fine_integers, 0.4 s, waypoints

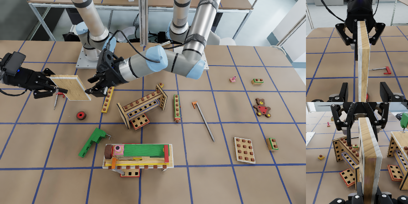R 526 -310 313, 0 86 -50, 100 0 0, 17. L 525 -203 333, 1 -87 -50, -100 -1 -1, 51. Camera 869 24 809, -50 5 -87, 2 100 4
52556,-31000,31297,-15882,-15877,-9128,1671,52503,-20300,33300,15850,-15796,9256,5067

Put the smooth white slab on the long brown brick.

52557,-31004,31302,-15883,-15890,-9125,0,52516,-23825,31154,15836,-15806,9227,5022
